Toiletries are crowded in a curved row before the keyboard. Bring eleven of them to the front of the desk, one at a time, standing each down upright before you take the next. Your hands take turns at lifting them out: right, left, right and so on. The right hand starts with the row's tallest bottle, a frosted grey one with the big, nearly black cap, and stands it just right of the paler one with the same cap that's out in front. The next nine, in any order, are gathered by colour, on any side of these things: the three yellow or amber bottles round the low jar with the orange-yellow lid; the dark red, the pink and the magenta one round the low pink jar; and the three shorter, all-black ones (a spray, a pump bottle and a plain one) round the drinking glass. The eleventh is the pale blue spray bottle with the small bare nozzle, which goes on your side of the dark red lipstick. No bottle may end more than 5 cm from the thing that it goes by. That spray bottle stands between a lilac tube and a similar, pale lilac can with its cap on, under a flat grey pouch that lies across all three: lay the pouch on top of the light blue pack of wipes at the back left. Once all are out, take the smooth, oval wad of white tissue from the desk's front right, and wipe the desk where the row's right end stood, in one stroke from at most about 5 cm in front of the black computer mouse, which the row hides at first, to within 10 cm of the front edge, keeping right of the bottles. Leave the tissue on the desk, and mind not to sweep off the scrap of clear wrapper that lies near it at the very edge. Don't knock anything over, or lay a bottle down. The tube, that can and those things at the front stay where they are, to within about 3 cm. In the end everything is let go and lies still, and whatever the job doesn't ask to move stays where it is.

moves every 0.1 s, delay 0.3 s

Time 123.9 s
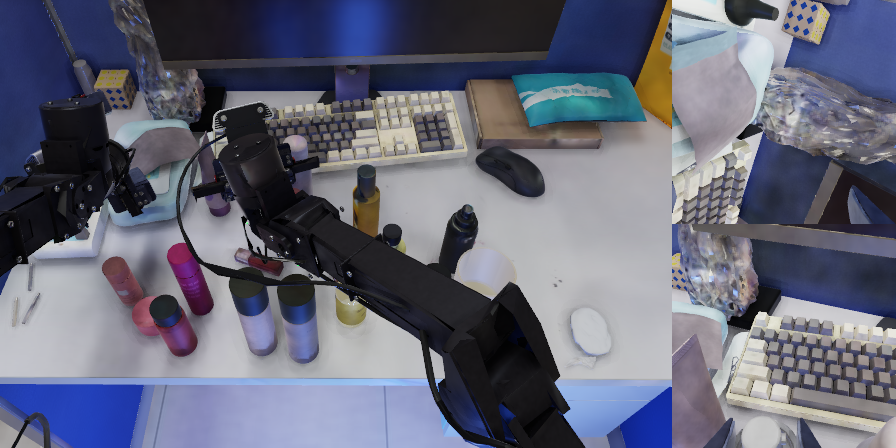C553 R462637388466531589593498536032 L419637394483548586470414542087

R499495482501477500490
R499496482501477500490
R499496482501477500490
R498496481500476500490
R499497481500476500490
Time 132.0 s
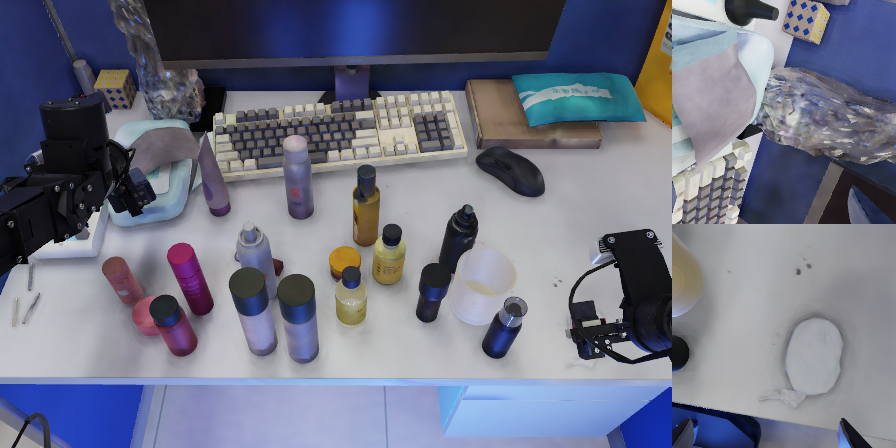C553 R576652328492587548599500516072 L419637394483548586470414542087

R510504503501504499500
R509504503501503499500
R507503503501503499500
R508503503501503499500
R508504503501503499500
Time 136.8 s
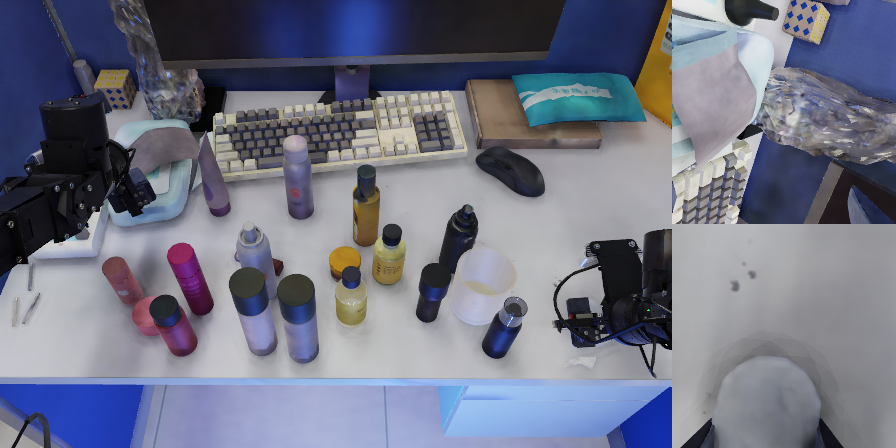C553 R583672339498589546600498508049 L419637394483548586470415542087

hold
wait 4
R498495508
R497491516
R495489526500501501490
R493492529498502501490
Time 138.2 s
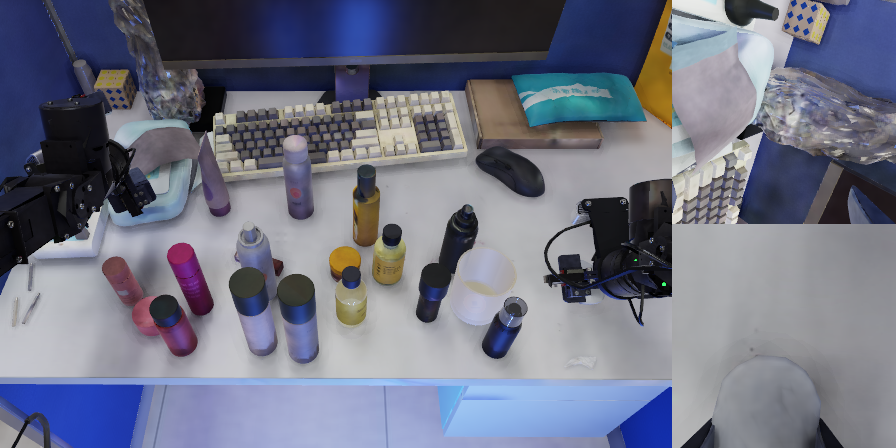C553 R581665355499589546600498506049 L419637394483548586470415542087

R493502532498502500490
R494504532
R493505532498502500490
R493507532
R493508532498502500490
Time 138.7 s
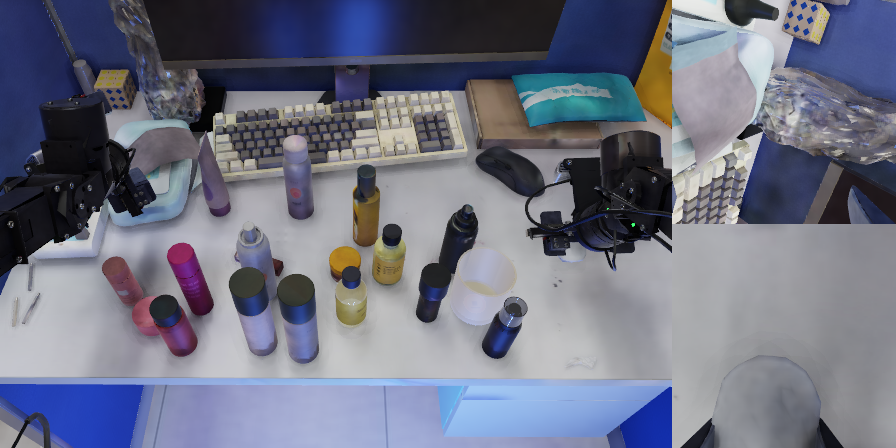C553 R579665372500589545600498504049 L419637394483548586470415542087

R495506518
R496508514
R496509517
R496511518
R496508509
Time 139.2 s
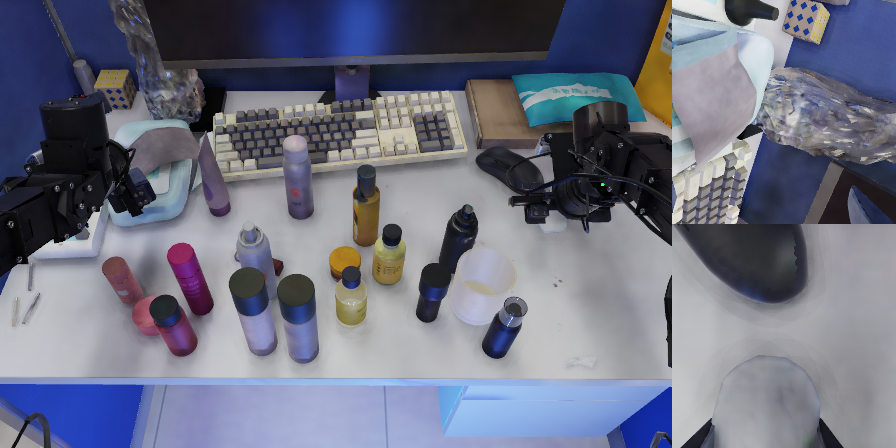C553 R577668384501590543600498502049 L419637394483548586470415542087

R498508505
R498509505
R498511505500501500490
R498509506
R498505506
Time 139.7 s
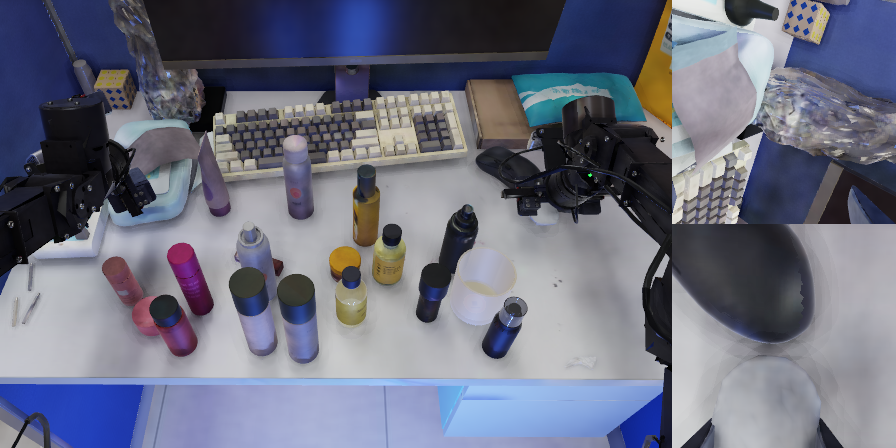C553 R576672389501591542600498502049 L419637394483548586470415542087

R498505504
R498507503
R499509503
R499509501
R499505501
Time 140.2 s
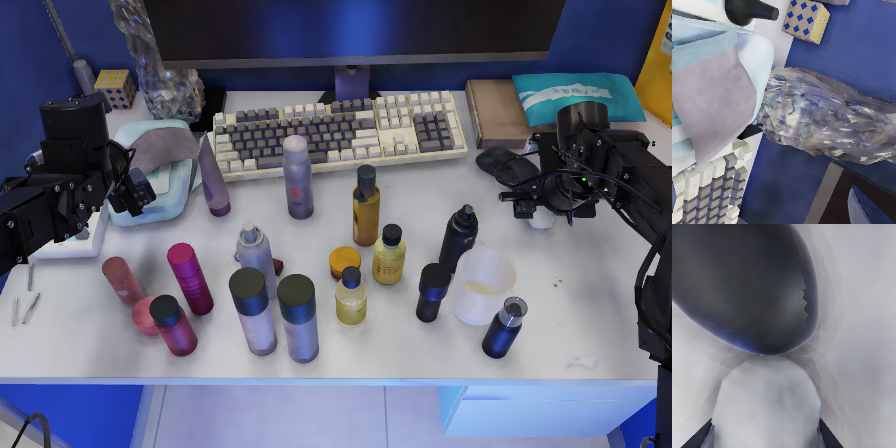C553 R576675390501590543600498501049 L419637394483548586470415542087

R499505500
R499504500
R499505500
R499505500
R499504500
R499504499
R499503499
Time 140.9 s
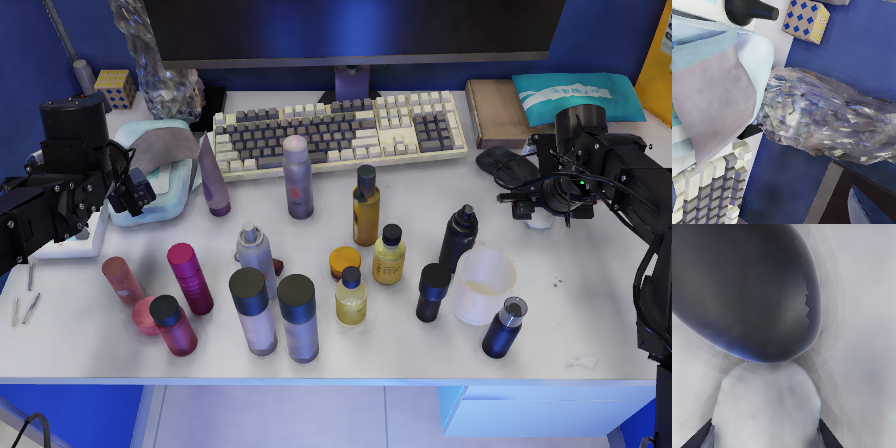C553 R576676391501590544600498501049 L419637394484548586470415542087

R499503499
R499503498
R499502498
R501503489
R503503480
R505503469
R507503462497500500490
R508503460497500500490
R509504460497500500490
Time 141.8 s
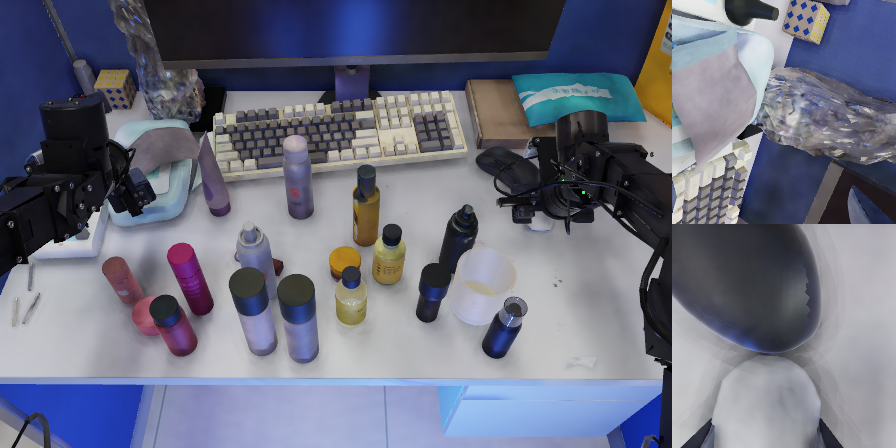C553 R576675387502589546600498501049 L419637394484548586470415542087

R509504460497500500490
R509504459496499500490
R509504459496499499490
R508504459497500499490
R508504459497500500490
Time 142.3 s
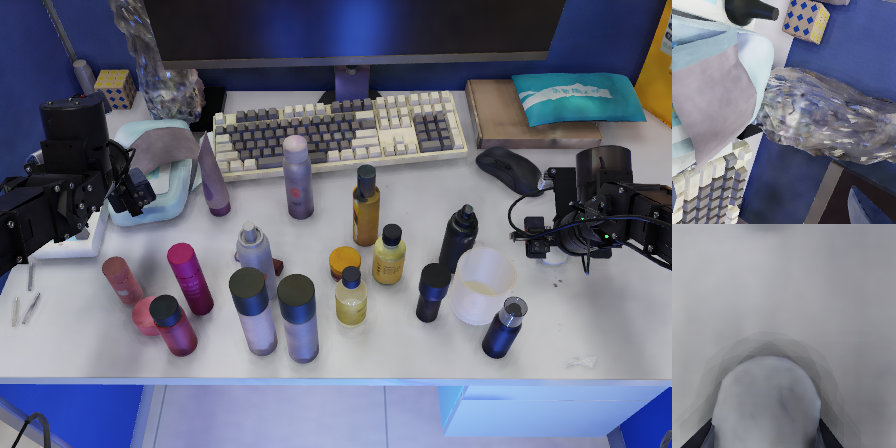C553 R578675371501588547600499501049 L419637394484548586470415542087

R508504459497500500490
R509504459496499500490
R508504459496499499490
R507504462497500499490
R507504465497500499490
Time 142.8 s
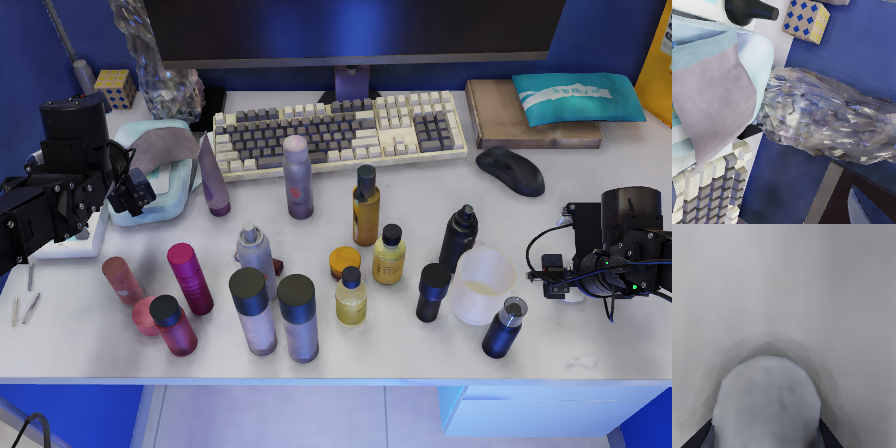C553 R581675355501588547600499501049 L419637394484548586470415542087

R505504472497500500490
R504504477496500500490
R503503484496500500490
R502503489496499500490
R501503491497499500490
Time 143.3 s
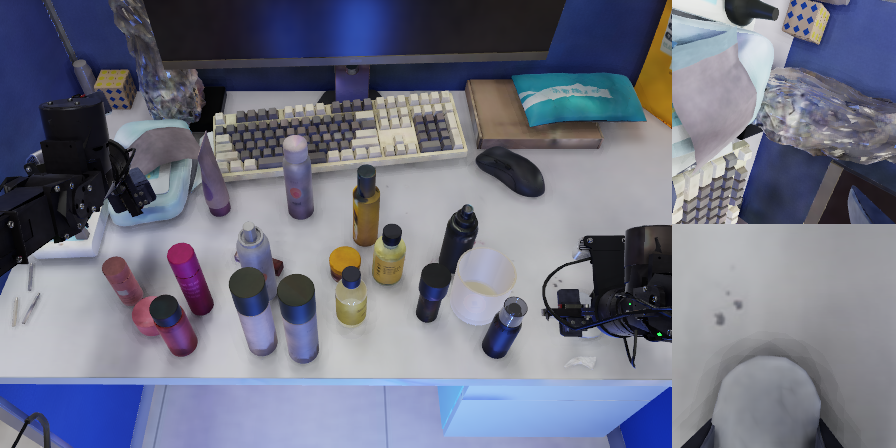C553 R583676343501588547600498501049 L419637394484548586470415542087

R501502492497500499490
R501500492497500499524
R502498493497500500524
R501498496498500500519
R502498499
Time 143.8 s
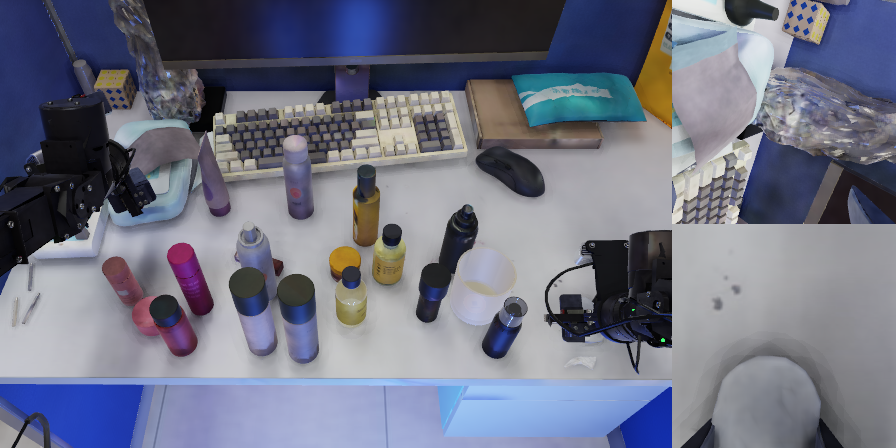C553 R583676342501589546600499501052 L419637394484548586470415542087

R502488498
R502478496
R502464497
R502454501503500499500
R501456500503500499500
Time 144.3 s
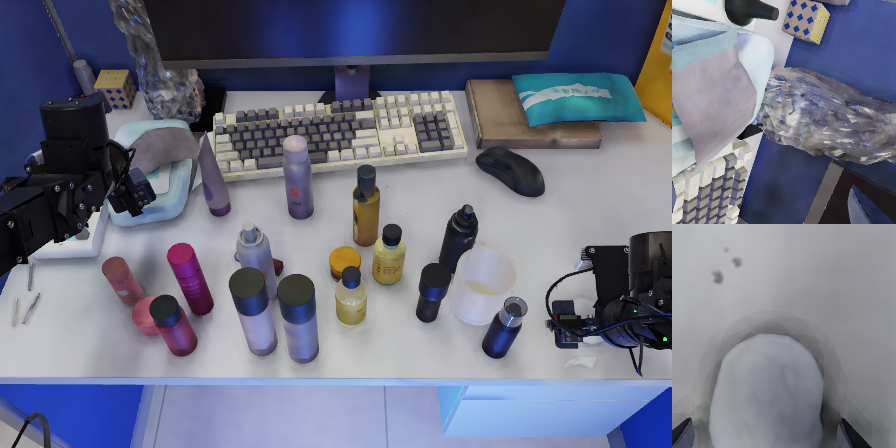C553 R583674337500591540600499501071 L419637394484548586470415542087

R501461498
R501475499
R501486502
R501493504
R501492506503499500500
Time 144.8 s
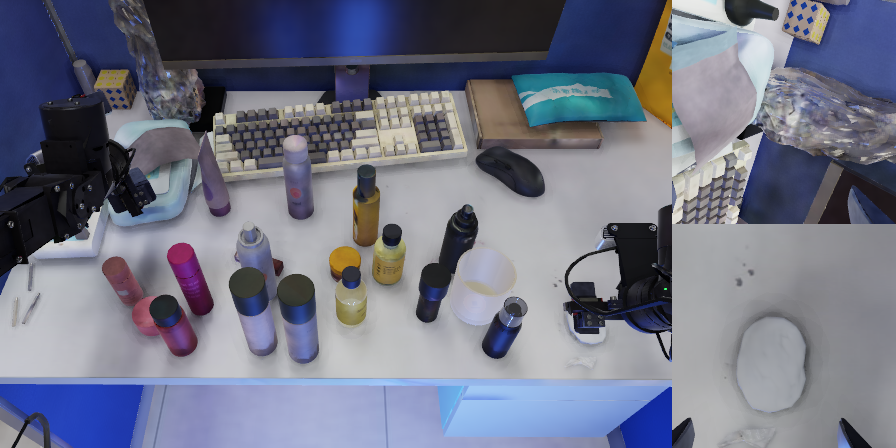C553 R583659336501591541600499500071 L419637394484548586470415542087

R501492506504499500500
R500494505503499500500
R500496504
R500498503
R500498502
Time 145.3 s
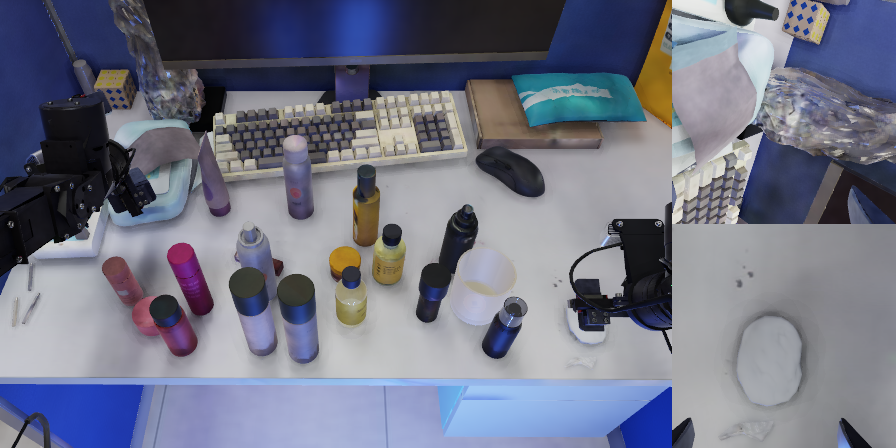C553 R583658336501591542600498501071 L419637394484548586470415542087

hold
hold
hold
hold
hold
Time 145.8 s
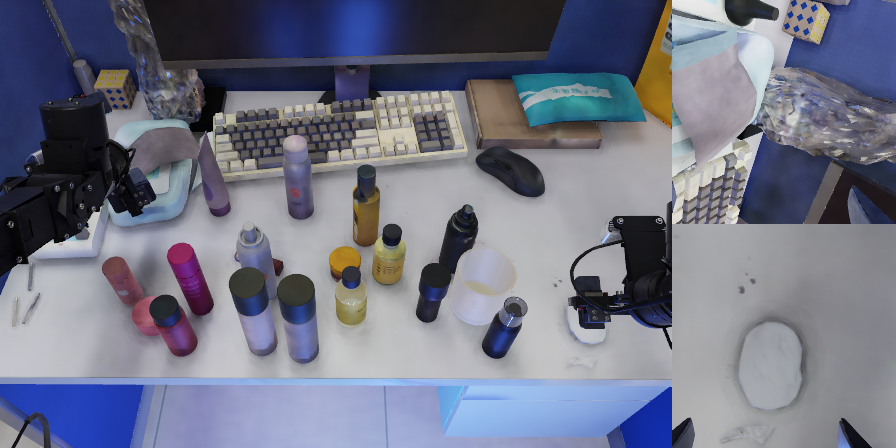C553 R583657337501590543600499501071 L419637394484548586470415542087

hold
hold
hold
hold
hold
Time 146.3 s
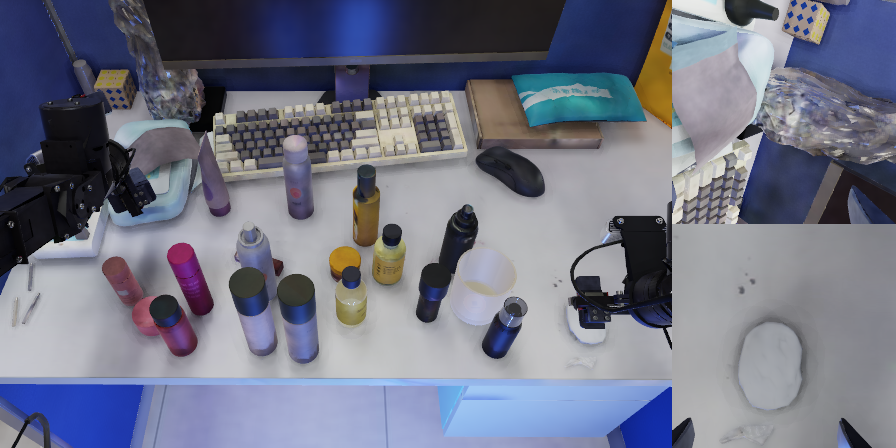C553 R583657337501590543600499501071 L419637394484548586470415542087

hold
hold
hold
hold
hold
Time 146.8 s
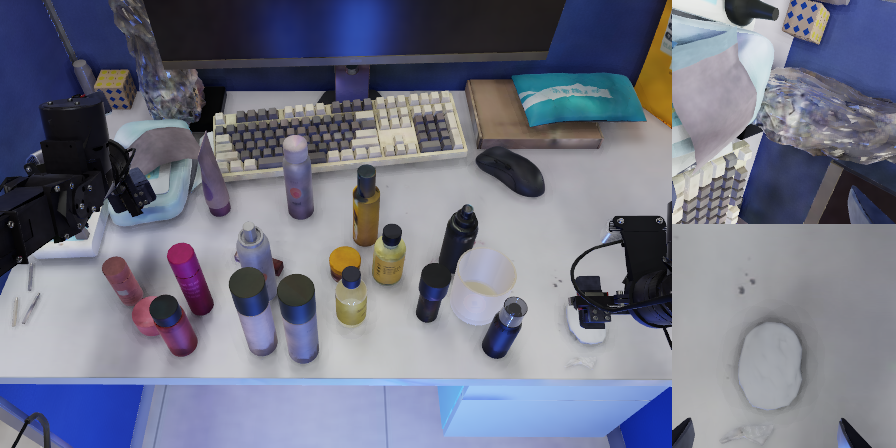C553 R583657337501590543600499501071 L419637394484548586470415542087

done
